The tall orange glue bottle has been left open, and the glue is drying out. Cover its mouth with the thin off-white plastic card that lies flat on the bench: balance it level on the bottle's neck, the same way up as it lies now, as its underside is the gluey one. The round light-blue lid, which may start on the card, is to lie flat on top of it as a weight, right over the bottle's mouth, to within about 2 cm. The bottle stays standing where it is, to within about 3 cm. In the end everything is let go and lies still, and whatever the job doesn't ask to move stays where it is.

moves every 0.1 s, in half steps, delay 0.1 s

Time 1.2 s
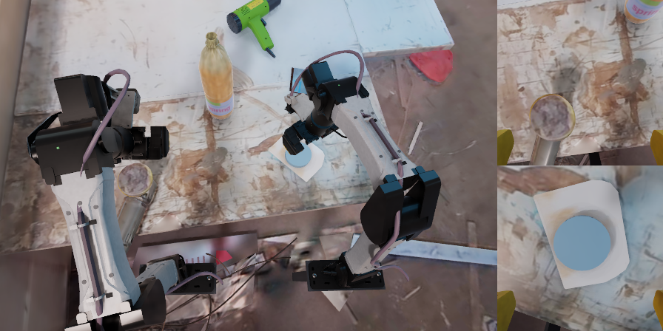C569 R539688348496600509577497563094 L444644322497590544600501503094

R434542549497466497500
R460518534501478498500
R476500522502486501500
R487488515506492502500
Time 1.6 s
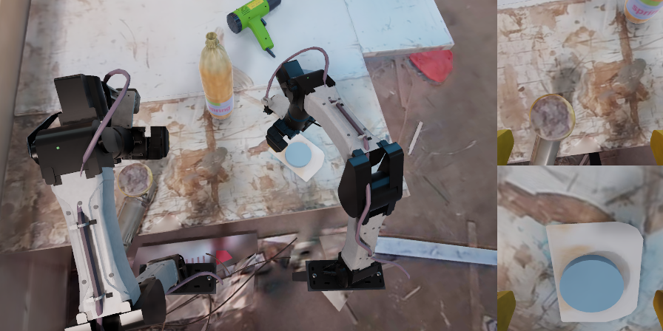C569 R532695353497600505568498573094 L444644322497590544600501503094

R489488513506496502500
R491490510
R491490508
R491490510
R491490510
R491490510
R491490510
R491490510
R491490510
R491490510
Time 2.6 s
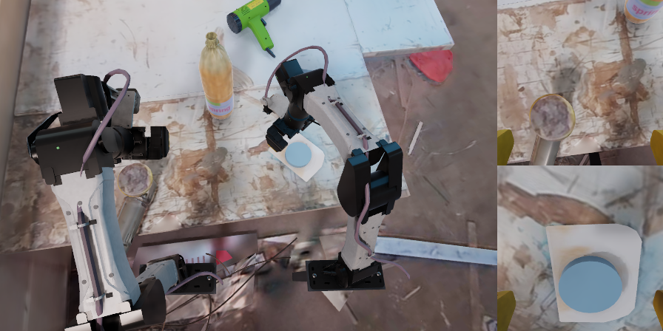C569 R532695354497600506568497573094 L444644322497590544600501503094

R491492508
R494498505
hold
hold
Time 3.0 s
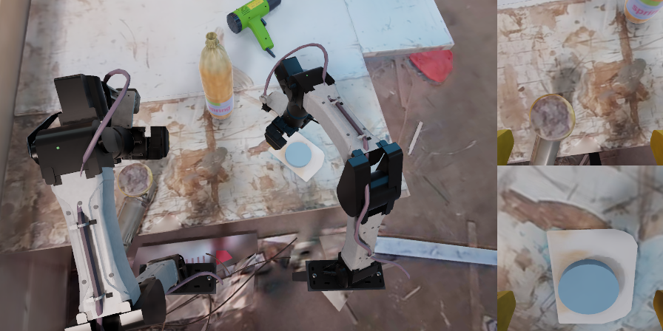C569 R531694354497600508567497574094 L444644322497590544600501503094

hold
R491516510500498500489
R482528517499498502489
R470546528499498502477
R462556540503500503481
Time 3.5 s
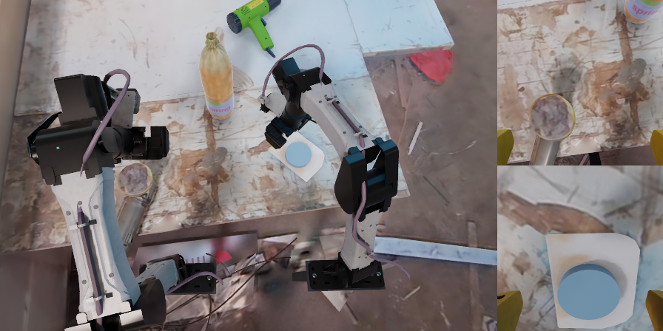C569 R530698356497600506567497575074 L444644322497590544600501503094

R460566540503500503472
R464570535503500503480
R473570525501502503488
R482570517
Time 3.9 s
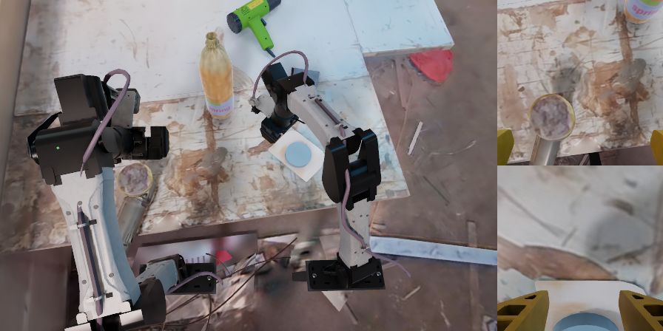C569 R524710362496600508565496576045 L444644322497590544600501503094

R491558508
R499554497
R504542487496504501500
R505532483494504498500
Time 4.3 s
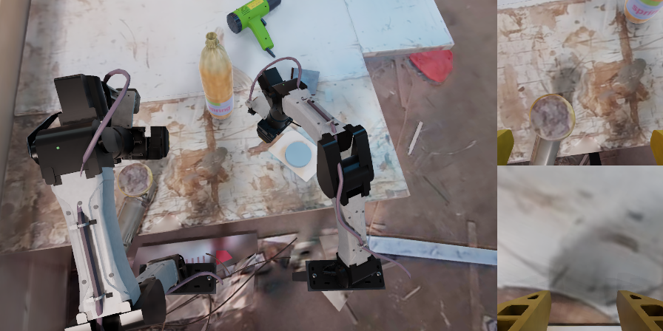C569 R522716365495599511565495576044 L444644322497590544600501503094

R505514485494504498500
R504502487494506500500
R504502489496506501500
R502502492
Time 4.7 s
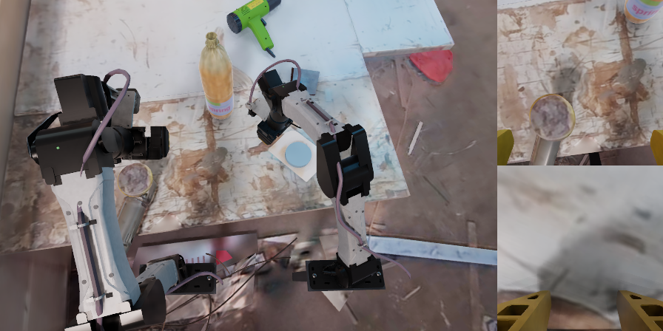C569 R522717365495599510565495576044 L444644322497590544600501503094

R502502492
R503502490
R503502490
R503502490
R503504490
R503504490
R503504490
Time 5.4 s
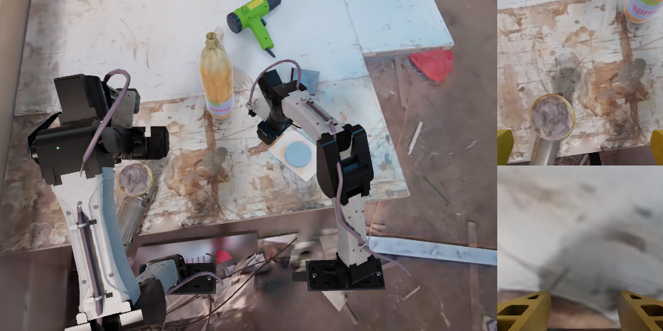C569 R522717365495599510565495576044 L444644322497590544600501503094

R503502490
R503504490
R503504490
R503504490
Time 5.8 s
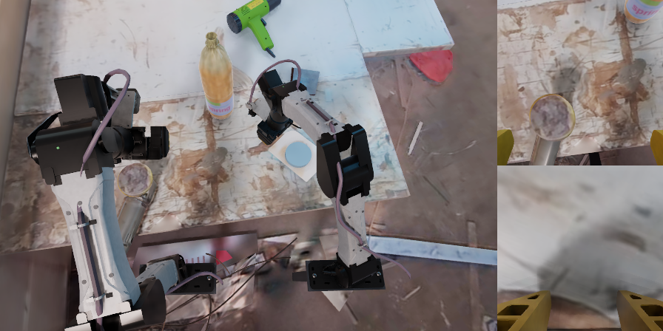C569 R522717365495599510566496575044 L444644322497590544600501503094

R512496481498502499500
R523488474499502497500
R534488460499494497500
R537488457501488498500
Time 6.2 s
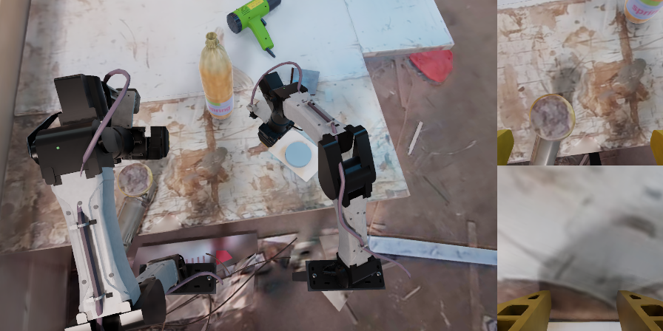C569 R524717361496600508566497575044 L444644322497590544600501503094

R538488453503478499500
R542488454504474499500
R547488458504472499500
R549490459503470499500
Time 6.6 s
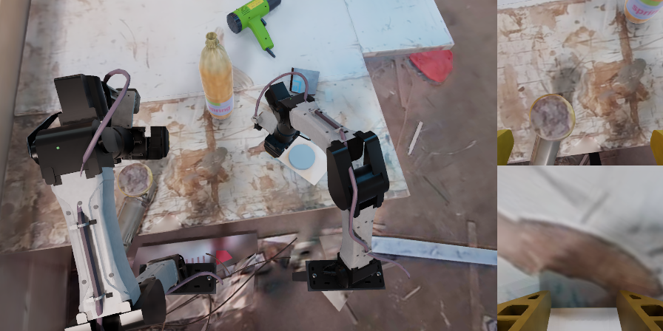C569 R529717352497600507558497582044 L444644322497590544600501503094

R553490466504476499500
R555490471504484499500
R559490472503490499500
R560492475503494499500
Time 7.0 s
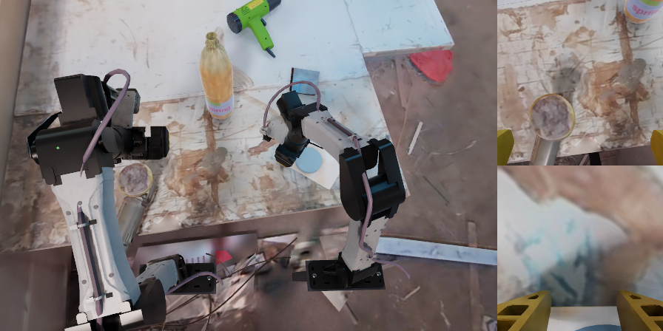C569 R537717345497600505551497586044 L444644322497590544600501503094

R560492477504494499500
R560492475504496499500
R561492473
R561492473503496497500
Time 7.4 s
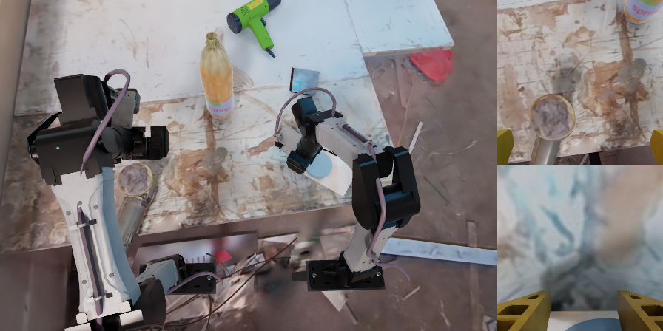C569 R546717340497600505551497586044 L444644322497590544600501503094

R560494475503496497500
R560494475503496497500
R562494476503496497500
R563494474503496497500
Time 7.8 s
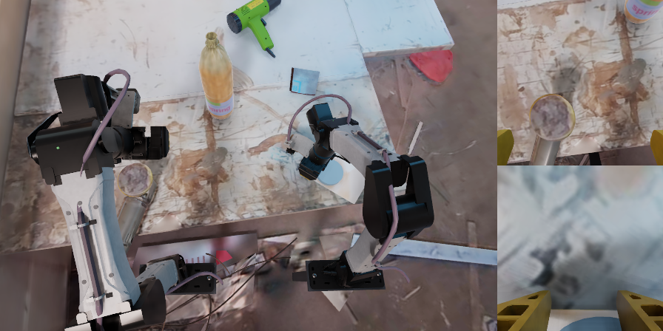C569 R555717335498600503551498586044 L444644322497590544600501503094

R561494473505494497500
R561496473505494497500
R560496475505494497500
R558496476505494497500
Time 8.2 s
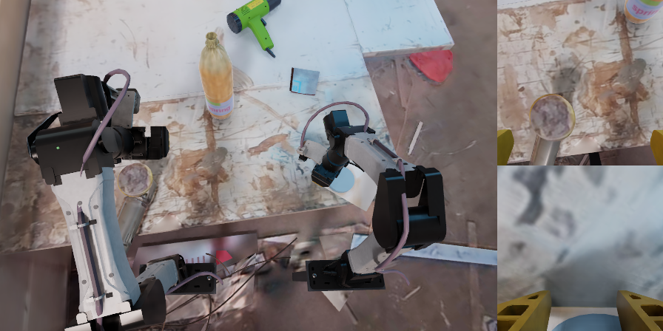C569 R563717331498600503551498586044 L444644322497590544600501503094

R551496478505494497500
R543496482505494497500
R528496490505494497500
R518496495505496497500
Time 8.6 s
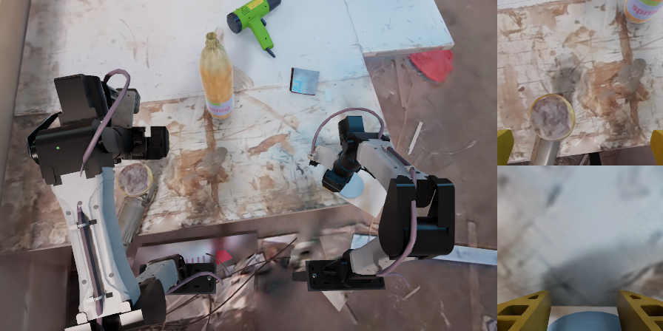C569 R570717327499600503550498586044 L444644322497590544600501503094

R511496499505496497500
R511496499
R510494501
R511494499
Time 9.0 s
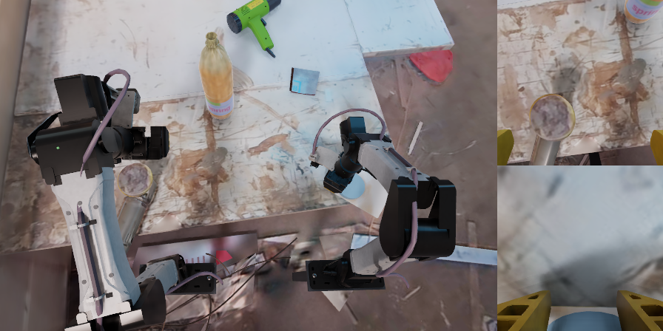C569 R570717327499600503549498587043 L444644322497590544600501503094

R510494501
R510496501
R510494501
R511494499
R510494501
R510494501
R510496501
R496492507503508497500
R480488510503518497500
R471472518503534499500
R466456529503546499500
R472438537505558497500
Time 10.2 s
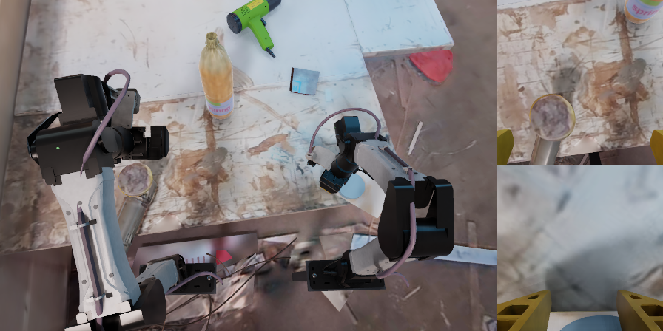C569 R566714327500600501558499581043 L444644322497590544600501503094

R475430538507564498500
R485428529505566497500
R492422527507568498500
R502422520507568498513
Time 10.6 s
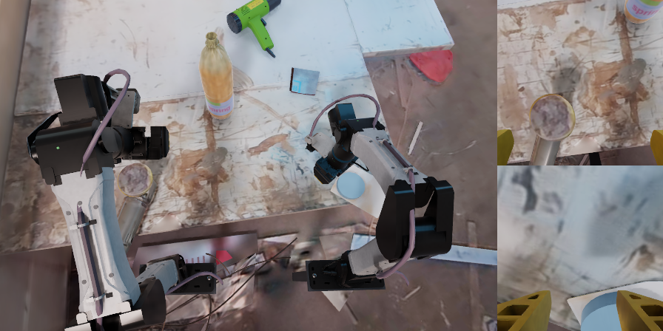C569 R562704329502600498580500560043 L444644322497590544600501503094

R510420514509566497513
R528434498511566497518
R543450489513566498512
R555474479511566497517
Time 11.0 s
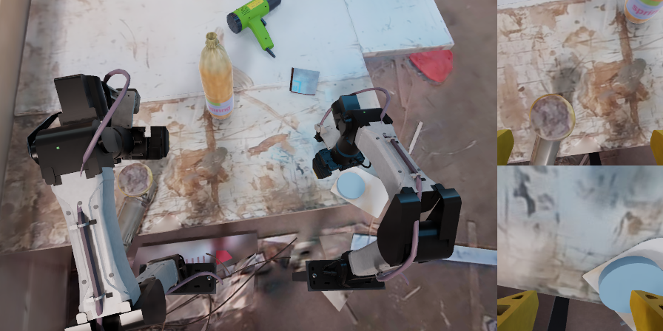C569 R564696328502600498595499533067 L444644322497590544600501503094

R559498466505566497512
R556514457499562497516
R552518460501558496510
R550516468505542497510
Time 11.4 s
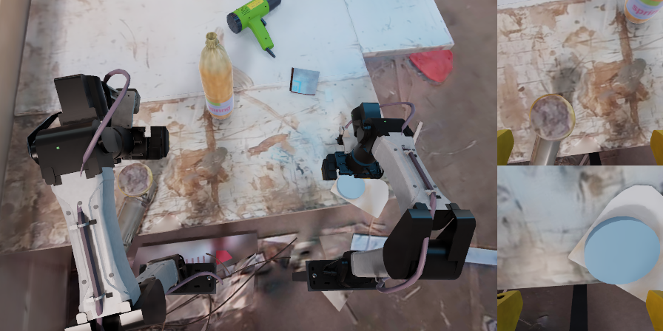C569 R573698320502600495600498501088 L444644322497590544600501503094

R552516468506526495506
R538508480505512497500
R521502492505504497500
R510496501508500496500
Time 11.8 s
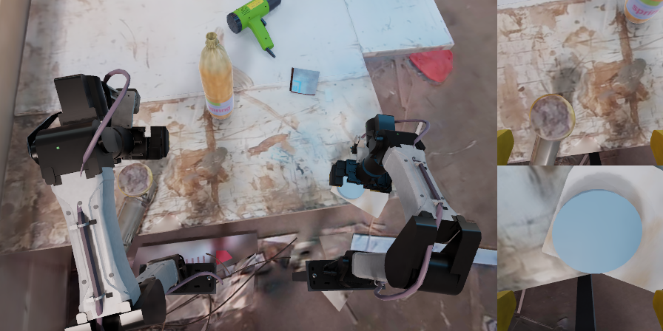C569 R578700316502600495599498489094 L444644322497590544600501503094

R510496503508500496500
R508496500505500497500
R510496501505500497500
R510496501505500497500
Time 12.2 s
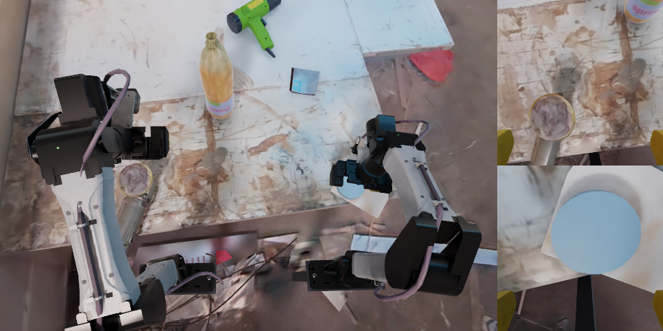C569 R578700316502600495599498489094 L444644322497590544600501503094

R508496500505498497500
R508496500505500497500
R508496500505500497500
R508496500505500497500
R510496501505500497500
R510496503505498497500
R508496502
R508496502
R508496502
R510512501505500497500
R513528500
R516546495503504497500
